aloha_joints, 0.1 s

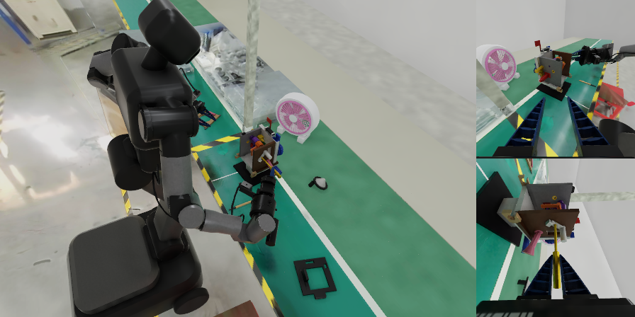R joints 3 -27 -13 -71 -127 74 66, 359 -231 158, 63 78 0, 1 0 100, 13. L joints 37 49 -10 -133 -63 -28 4, 229 112 201, 56 -78 -28, -81 -59 2, 43. Camera -130 -892 1081, 31 62 -73, 90 -43 1
[0.647, 0.853, -0.174, -2.317, -1.100, -0.495, 0.066, 0.43, 0.055, -0.480, -0.222, -1.236, -2.225, 1.300, 1.156, 0.12]

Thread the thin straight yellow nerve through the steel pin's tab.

[0.647, 0.853, -0.174, -2.317, -1.100, -0.495, 0.066, 0.44, 0.069, -0.462, -0.212, -1.271, -2.215, 1.278, 1.161, 0.00]
